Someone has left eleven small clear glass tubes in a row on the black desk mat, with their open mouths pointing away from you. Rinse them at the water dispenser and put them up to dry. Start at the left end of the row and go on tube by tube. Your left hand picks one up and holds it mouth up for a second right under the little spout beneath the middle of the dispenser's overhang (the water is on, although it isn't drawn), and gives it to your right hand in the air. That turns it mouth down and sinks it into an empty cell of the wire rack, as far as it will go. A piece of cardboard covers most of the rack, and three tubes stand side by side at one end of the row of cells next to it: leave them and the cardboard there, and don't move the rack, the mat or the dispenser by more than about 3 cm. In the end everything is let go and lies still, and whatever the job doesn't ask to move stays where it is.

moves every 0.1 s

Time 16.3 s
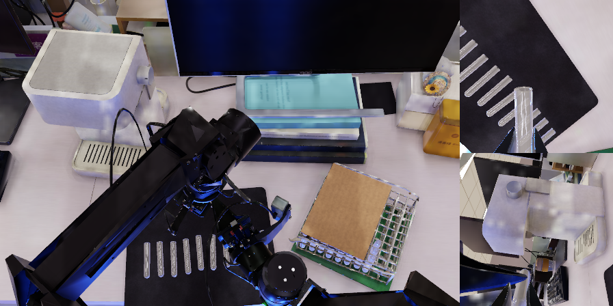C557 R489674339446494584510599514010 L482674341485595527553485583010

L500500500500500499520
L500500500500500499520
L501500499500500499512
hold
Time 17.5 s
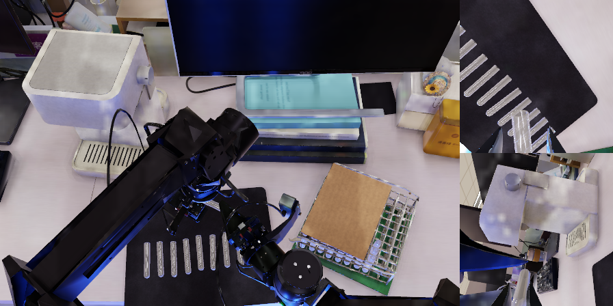C557 R494674336439499579520597517010 L481674341486595527554485583029

R531496490504488483500 L492502503500505502500
R521497492503492488500 L494501502500504501500
R521499493503491487500 L493502501499507501500
R529499493503489484500 L489504500499510502500
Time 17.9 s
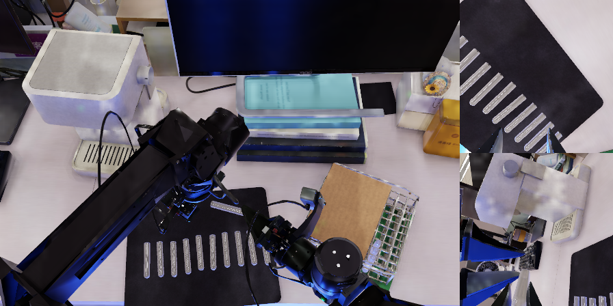C557 R504671334430507571533592523010 L478675341486595527559486579029

R523497496503492488500 L492504500499508501500
R522500495503491488500 L488507498500509501500
R529501495503489484500 L482513494499511502500
R523499497503492488500 L486509497500508501500
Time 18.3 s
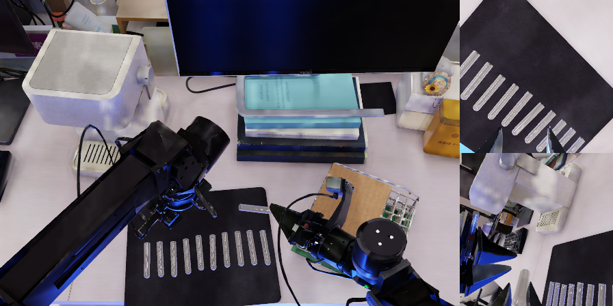C557 R515670333425516564544585530010 L472679339487596526567489573029

R522500496503491488500 L489510497500509501492
R529499497503489485500 L486514493500511501492
R523497499503492489500 L489511495500508501495
R522500496503490488500 L489511496500509501500
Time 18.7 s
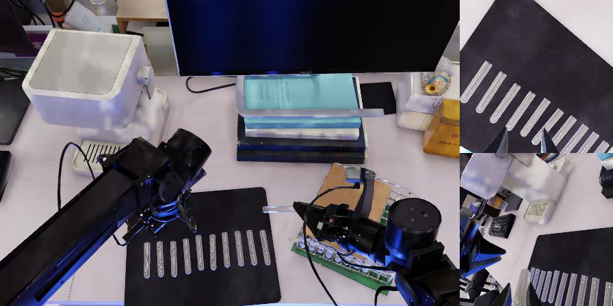C557 R523668333422524558551578536010 L467683337488596527574490567022

R529500497503488485500 L487515492500511501500
R523498498504491488500 L489512494500508501500
R523501496503490488500 L490512495500509501500
R530501497503488485500 L488516493500511502500
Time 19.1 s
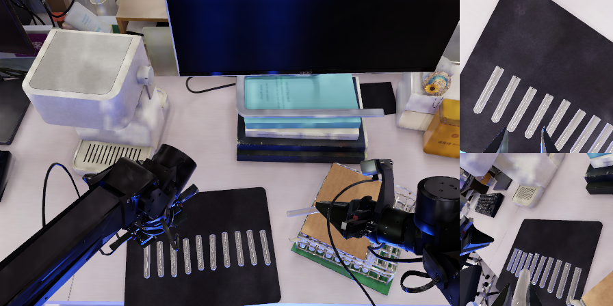C557 R534667333421536549559567545010 L462689333491596527582492557021

R523500498503491489500 L490512494499508502500
R522504495502489488500 L491513495500509501500
R529503498503488486500 L489517492500510501500
R523502498503491489500 L491513494500508501500
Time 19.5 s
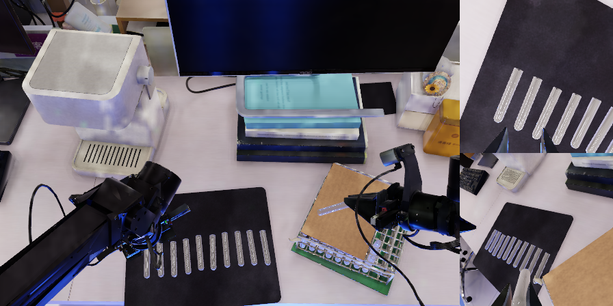C557 R545667334423548542564555554010 L457694329491596526587495548021

R522505495502489489500 L494511497500509501500
R529504497503487487500 L494513496500511501500
R523504497502490490500 L495511496499508501500
R518506495502489489500 L497509498500509501500
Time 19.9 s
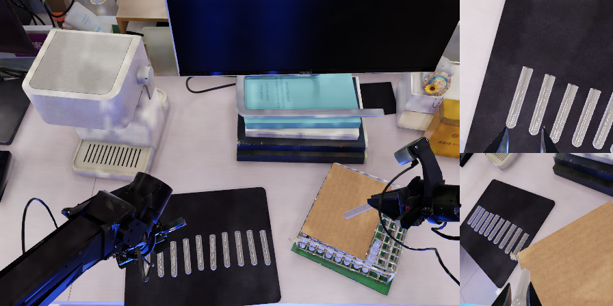C557 R554668334426558535564544563010 L455699327493596526592496539021

R521507498503488486500 L496510498500511501500
R517506498502492489500 L497508498499508501500
R513508496502491489500 L498507499499508502500
R513508498502489486500 L498508499500510502500
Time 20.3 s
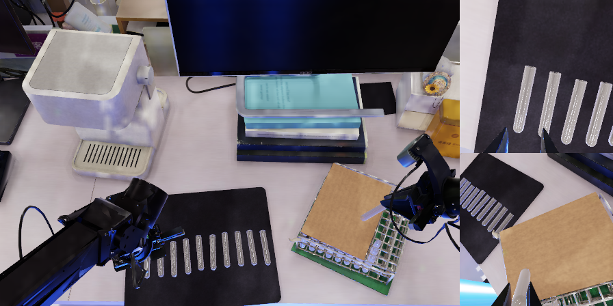C557 R561671335432568529562531572010 L454702326494596526596498529021

R510507497501491489500 L498506499500508501500
R509509496501491489500 L499505501500509501500
R508509497502490488500 L499506501499510501500
R507508497502492490500 L499505500499508501500
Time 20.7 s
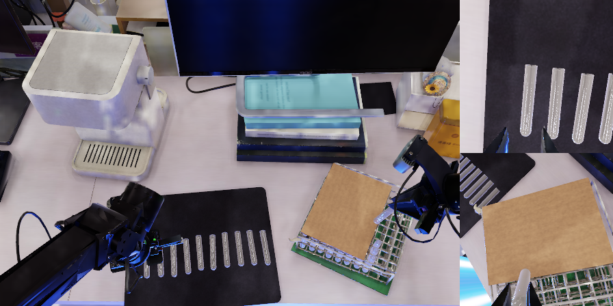C557 R565674335441577524558520579010 L453703325496597525598499519021

R504507497501492489500 L500505500499507501500
R503507497501491488500 L500505500499506501500
R503507497501491489500 L500505500500505501500
R503508496501491489500 L500505501500504501500
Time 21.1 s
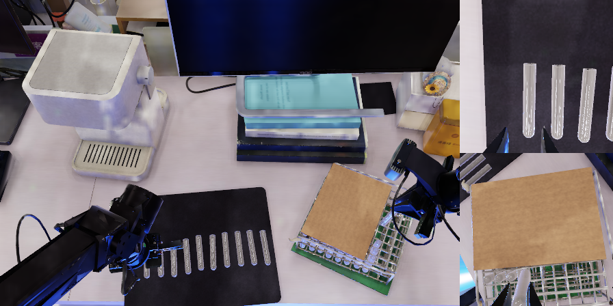C557 R566676335450584521552510585010 L453705325496597525599500513021

R502508496502490487500 L500505501500504501500
R501507497501492490500 L501503502
R501505498501495493500 L500503501
R501503498500497497500 L500502501
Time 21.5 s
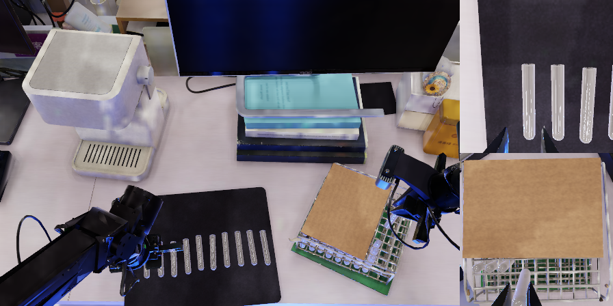C557 R566678335459589519545502589010 L453705325497597526599501510021

R500501498 L500502501
R500501497 L500502501
R500501497 L500502501
R500501497
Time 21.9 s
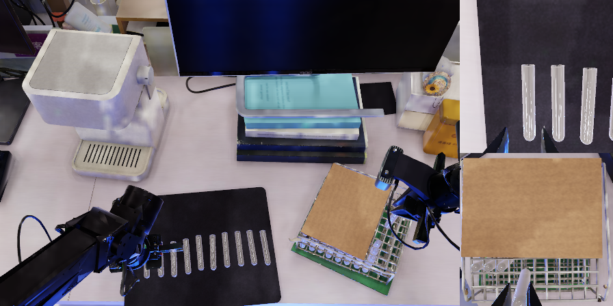C557 R566678335459589518544502590010 L453706325497597525600501510021

R500501497
R500500498
hold
hold
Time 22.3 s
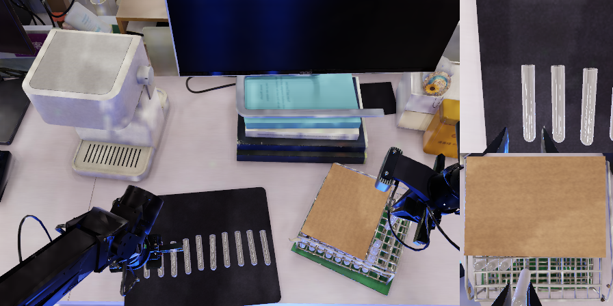C557 R566679334459589517544502590010 L453706325497597525600501510021

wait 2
R499503502
R499505504
R499506505
R499507504
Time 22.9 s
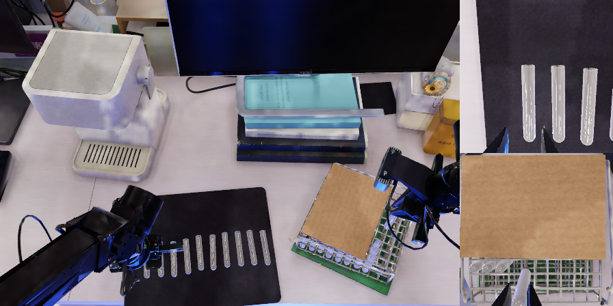C557 R566680335459589517543503590010 L453706325497597525600501510021

R499507503
R499506503
R499505502
R500503502
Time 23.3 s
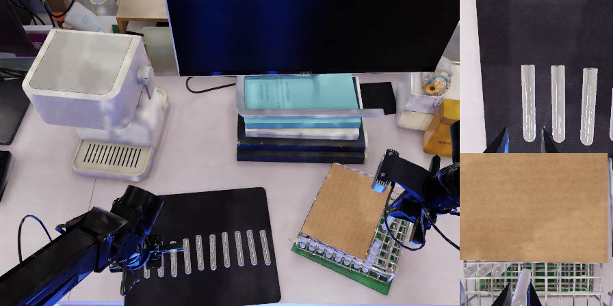C557 R566682336459589517543503590010 L453706325497597525600501510021

hold
hold
hold
hold
hold
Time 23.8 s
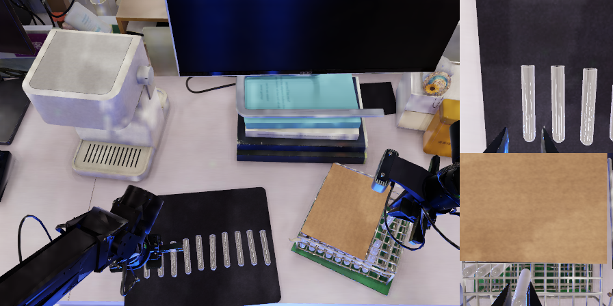C557 R566682336459589517543502590010 L453706325497597525600501510021

hold
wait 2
R500502499
R500503499
R499504500
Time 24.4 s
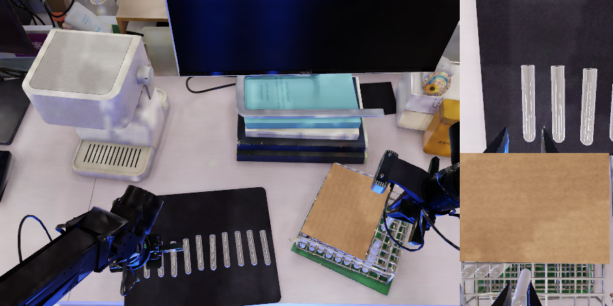C557 R566683336459589517543503590010 L453706325497597525600501510021

R499505500
R500506500
R500507500
R500507501
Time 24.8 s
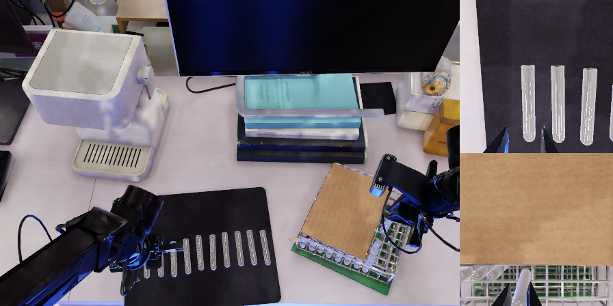C557 R566686336459589517544503590010 L453706325497597525600501510021

R500506501
R500503500
hold
hold
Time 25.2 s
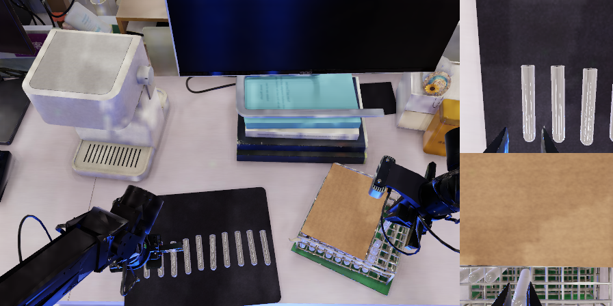C557 R566687336459589517544503590010 L453706325497597525600501510021

hold
R500504500 L500505501
R500507500 L500511503
R500510500 L500518504
R500513500 L499520504
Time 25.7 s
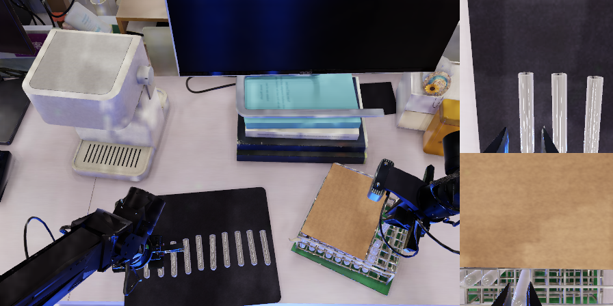C557 R566690336459589518543502590010 L453709326497597525600501510021

R500514500 L499518504499499499500
R501514501 L500514504
R501511501 L500510502
R501509500 L500507500
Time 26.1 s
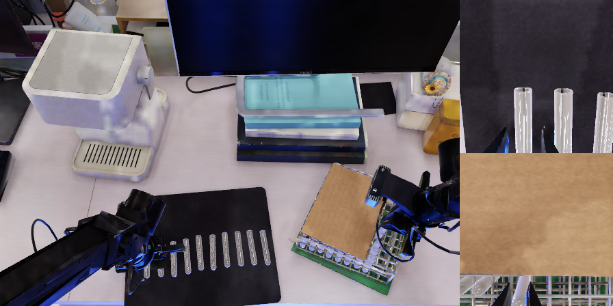C557 R566695335458589517543503590010 L453715328497597525599500511021

R501506500 L499504499
R501504500 L499503499
R501503500500500499507 L499503499500500501486
R501502500500500499507 L499503499500500501486
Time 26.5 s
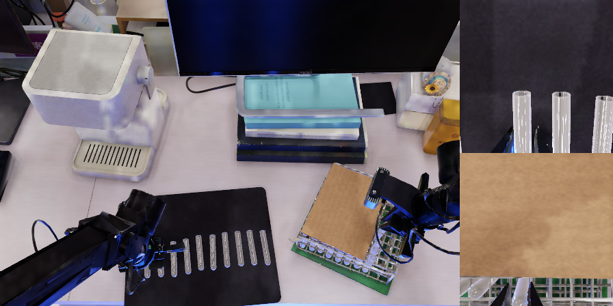C557 R566696335459589518543502590013 L453715328498597525599499510012

R501501500500500499505 L498503498500500501495
L497502497
L498502497
L498502497
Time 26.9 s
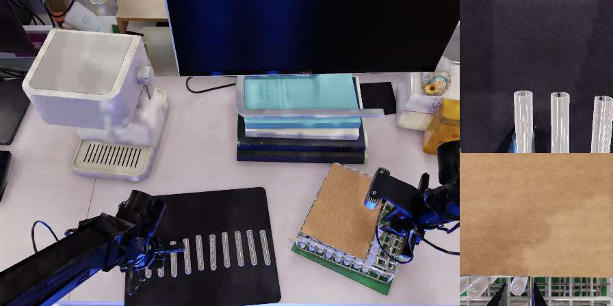C557 R566696335459589518543502590016 L453715328498597526599499510010

R500497500 L497497498502500502500
R500493500 L497491499504500501500
R500484500 L494480504511501501500
R499476500 L495469511519503500500
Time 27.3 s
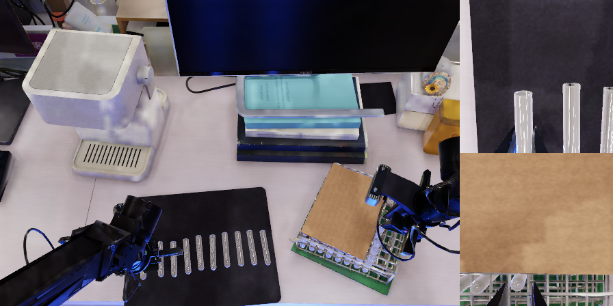C557 R566693336459590518543502590016 L451712327496594533600501510010

R499471499 L488461526524503499500
R499470498 L481458536524503499500
R499476497 L478464538521503499500
R499482497 L482472536519504500500
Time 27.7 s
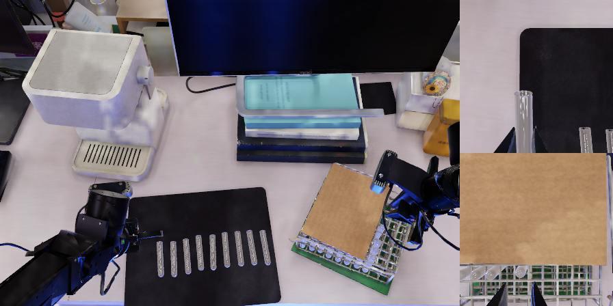C557 R566684336459590518544502590016 L442701338497583556600499508010

R499486497 L485477533517504499500
R499489498 L487477535517504499500
R499492498 L487478537518504498500
R499493498 L487480537518504499500
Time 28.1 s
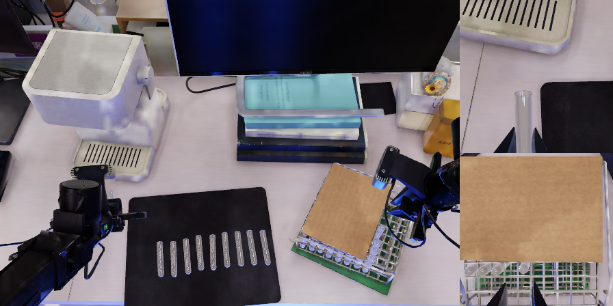C557 R566680336459590518544502590016 L435696349498572570600498505010

R499495499 L488480539518504499500
R500496499 L489480541519505499500
R500497499 L489480541519505499500
R500498499 L491478543522505499500
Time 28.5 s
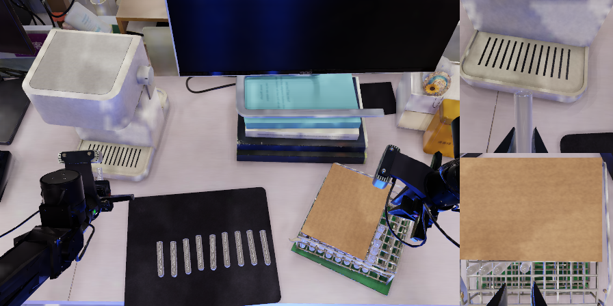C557 R566680336459590517544502590016 L429695362500558581600497503010

R500498499 L493477544525505499500
R500498499 L498478531519504500500
R500498499 L500478527520504500500
R500498500 L500480529522505500500
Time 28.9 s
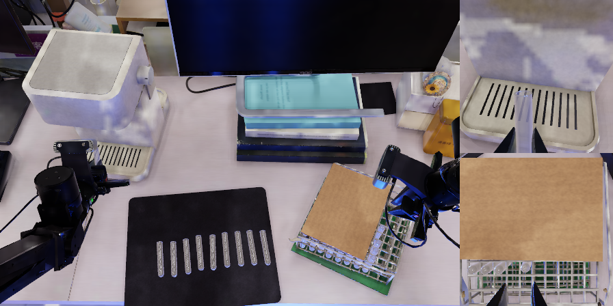C557 R566679336459590517544502590016 L426693373502540591600496499010

L500482522518504500500
L502480519520504500500
L503481520522504500500
L502483516518504500500
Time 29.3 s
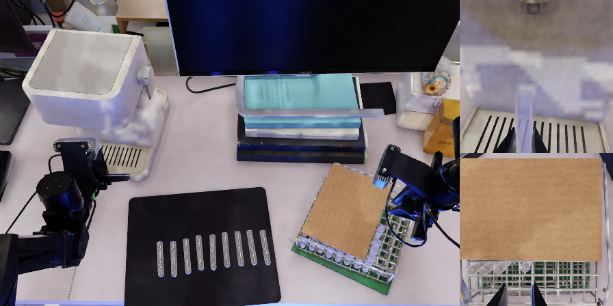C557 R566679336459590517544502590016 L426693379504523597600496497010

L503480514518504500500
L504479514520504500500
L504482512519504500500
L504480511519504500500
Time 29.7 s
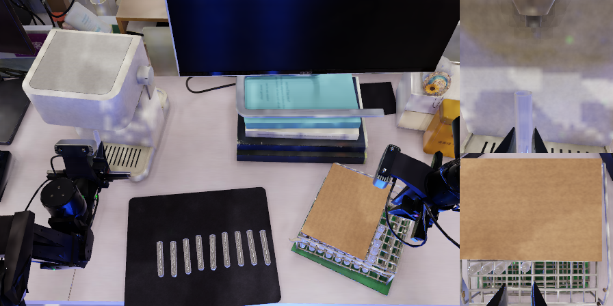C557 R566679336459590517544502590016 L426692384506506600600497494010

L504480510519504500500
L505482508517504500500
L505482507515503500500
L505483506513503500500
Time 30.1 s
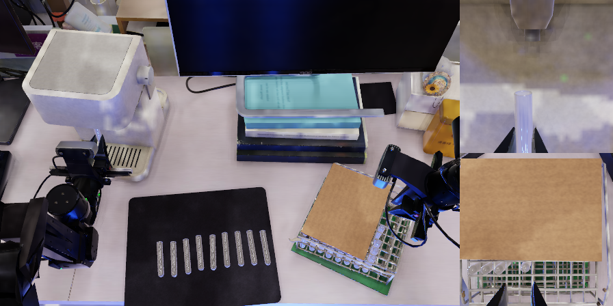C557 R566679336459590517544502590016 L426691387507491599600498493010

L504485503510503500500
L505486501507503500500
L505486501505503500500
L504487501504503500500
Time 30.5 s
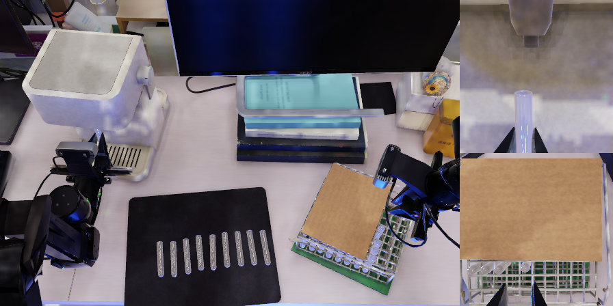C557 R566679336459590517544502590016 L426690387508488599600499492010

L504488501504503500500
L504489501504502500500
L503490500503501500500
L502493500
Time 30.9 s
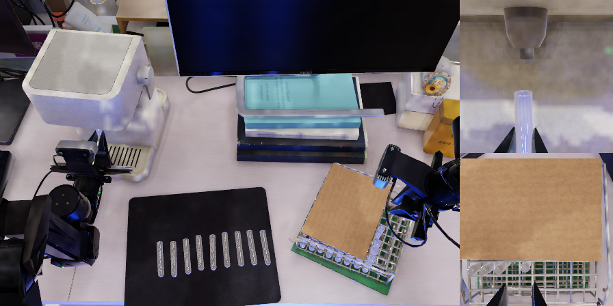C557 R566679336459590518544502590016 L427688387509485599600499490010

L501495500
L501498500
hold
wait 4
R496497499499503504517 L499500495498499499500
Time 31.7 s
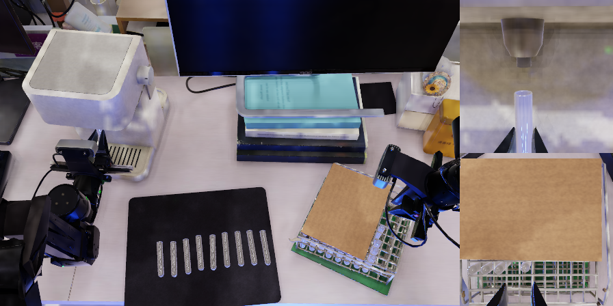C557 R566679336459590518544502590019 L427687387510485598599499490010

R493495498498506508517 L499500490496498498500
R485492496497509514509 L500502482491495495500
R480491495496511517500 L501505476487493492500
R473490496496512518500 L508503472485491491500
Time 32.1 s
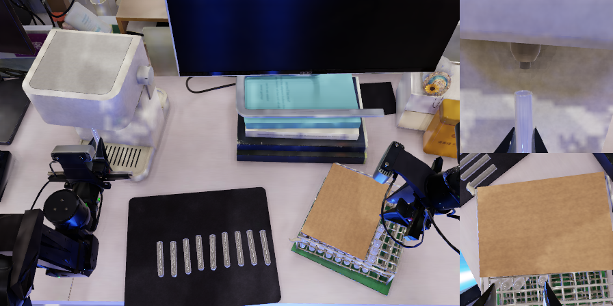C557 R561676334448583520553513584032 L428685379503494600600491496010

R468490496497512518500 L513503470484491491500
R474492498498509513500 L510505478488493493500
R475493499498508513500 L512505480487492493500
R472495498497510515500 L517504477484491493500
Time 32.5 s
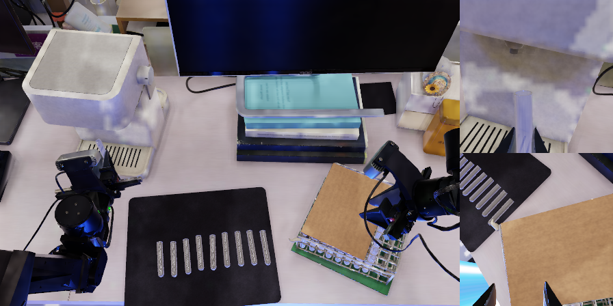C557 R552674333438575525560524577032 L434682370494509599598482507010

R475495498497508513500 L517502481487493494500
R475494500498508513500 L517507482486492494500
R471495499498510515500 L520506480483491493500
R475495499498508513500 L518502484487493494500
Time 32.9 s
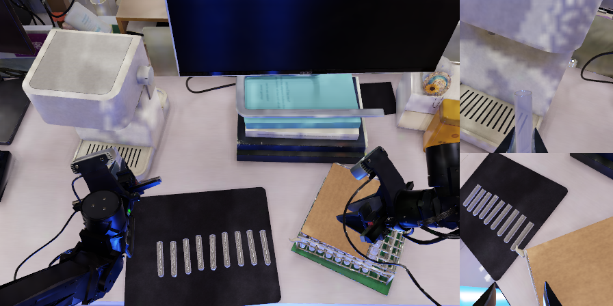C557 R542673331430566529563536569032 L444680363489524597596476517010

R475494501498508514500 L518504484486492494500
R471495500498509515500 L522504482484491494500
R475495500498508513500 L519501485487493495500
R475494502499508513500 L517503485486491495500
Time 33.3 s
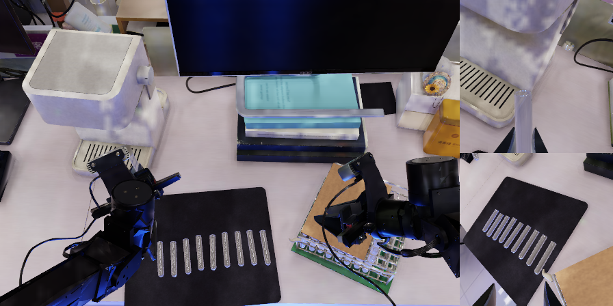C557 R533672330425556535563547561032 L453677358484538591592471528010

R472496502498510515500 L522503483484490494500
R477496502498508512500 L519503485487492495500
R478494505499510512500 L517507483486491496500
R473496504499511514500 L521504482485490496500
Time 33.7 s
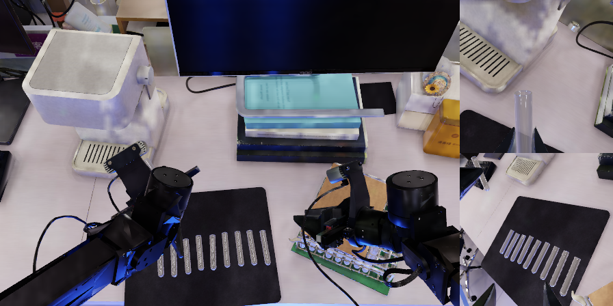C557 R523672329421545542562559552032 L463675353481553583586468540010

R477496503499509512500 L518502485488492497500
R476494505499510514500 L514505485486491496500
R471496505498512516500 L516504484483489495500
R465497505498513518500 L518504483481489493500
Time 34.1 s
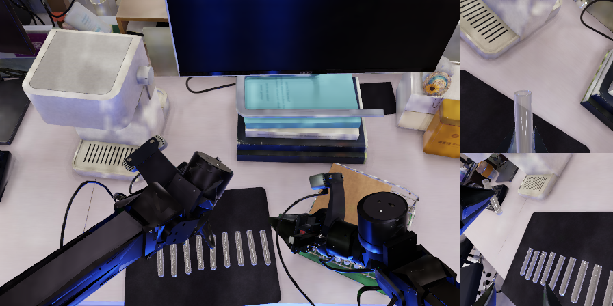C557 R512673329420534549557571543032 L472673349479567571578468554010

R465496508498515519500 L515507482480489493500
R470495509498515520500 L510508483480489493500
R475494509498515520500 L508508484481490493500
R481494509498515520500 L506507485481490493500
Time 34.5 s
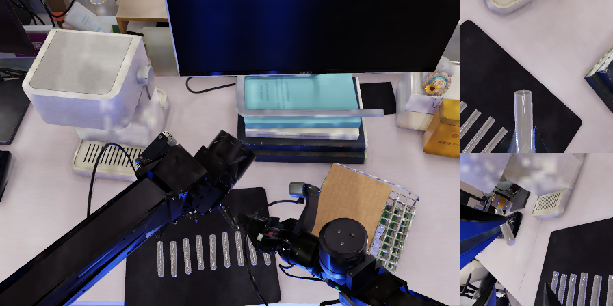C557 R501674331424520561546583530032 L479673345482583552566471569010

R484494508498514520500 L505507486481490494500
R492494506500510514500 L500507489486493497500
R494494506500510514500 L498507489487494498500
R493495506499511515500 L500505491488495498500
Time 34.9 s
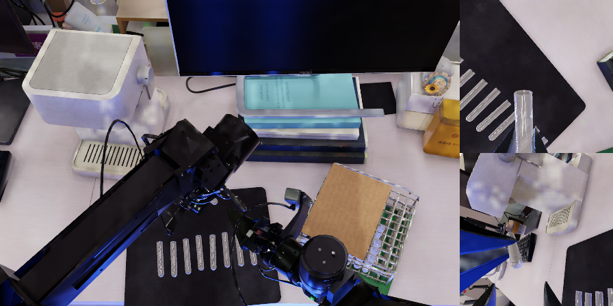C557 R496675333430509571535591523032 L482673343485592537557478579010

R495497504499508512500 L498505492490496499500
R497495505499509513500 L497506492492497501500
R496495505499510515500 L497505493494498501500
R496495504499509513500 L497505494495498501500
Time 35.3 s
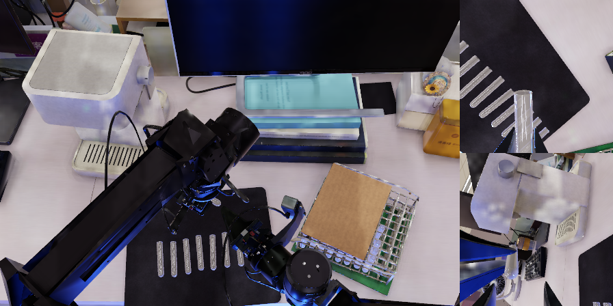C557 R494675334437502577524596517032 L483673342488594530554481582010

R498494505500509513500 L496504495496499502500
R498494505500510514500 L495504496497499503500
R498496503499508511500 L495505496497500503500
R500495503500506509500 L495505497497500503500
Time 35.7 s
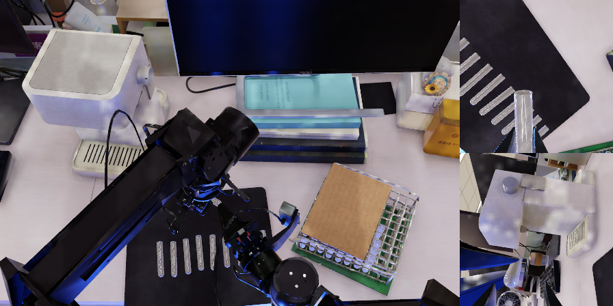C557 R492675335445496583513598513032 L483674342488595529553481583010

R501496503501503505500 L495505497497500503500
R501497501501502503500 L496503497498500503500
R501496501 L498501498
R501497500
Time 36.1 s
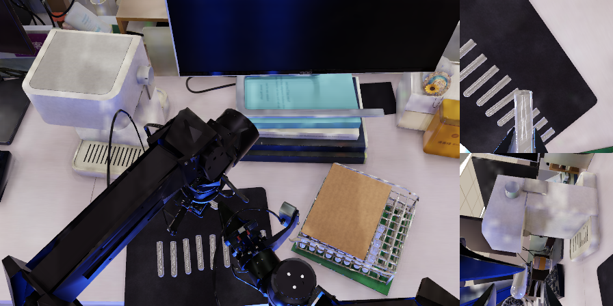C557 R492675336446495584511598513032 L482674341486595527554484583010

R502498500
hold
hold
hold
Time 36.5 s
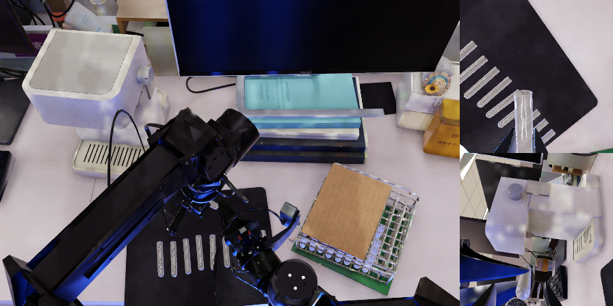C557 R492674336447493584510598514032 L482674341485595527554485583010

hold
R495500502
R491501504
R489501505
